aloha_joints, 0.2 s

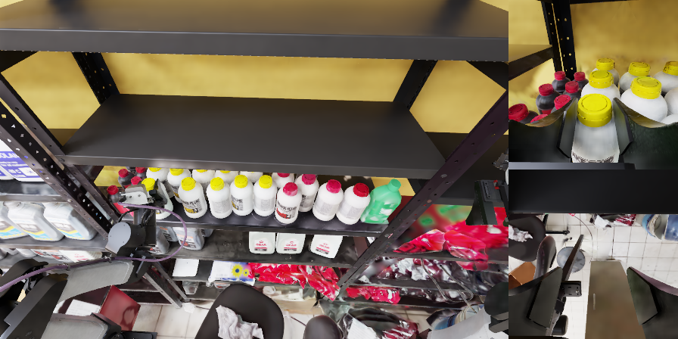R joints -36 98 124 -93 -16 -33, 275 -563 195, 46 1 -89, 1 -100 -1, 87. L joints -21 83 25 83 -33 14, 386 358 150, 91 23 34, 25 -97 -1, 47. Camera -49 9 703, 68 3 -74, 5 -100 0
[-0.364, 1.455, 0.429, 1.440, -0.569, 0.245, 0.54, -0.628, 1.716, 2.157, -1.624, -0.286, -0.580, 1.00]

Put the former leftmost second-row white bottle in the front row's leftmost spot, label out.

[-0.364, 1.456, 0.428, 1.444, -0.569, 0.245, 0.03, -0.628, 1.716, 2.157, -1.624, -0.286, -0.580, 1.00]
